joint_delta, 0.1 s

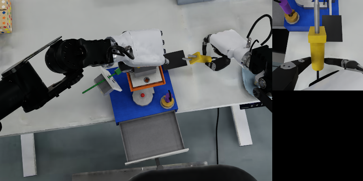R joints 54 -32 18 63 -87 9 0, 493 -182 130, -11 54 -83, 98 19 0, 21, tips -15 123 191, -16 172 200, -26 128 150, -48 134 144, -69 139 137. L joints -94 25 -5 -79 112 -19 -28, 414 -1 304, -19 -5 -98, 19 -98 2, 51, tips 57 120 194, 59 192 202, 60 136 146, 80 139 136, 101 145 128. Camera 95 35 1181, 29 -1 -96, -5 -100 0

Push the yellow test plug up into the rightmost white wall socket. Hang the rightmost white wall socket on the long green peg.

R486495512502521493524481i500500500 L502498506500501495496483t500500500i500500500
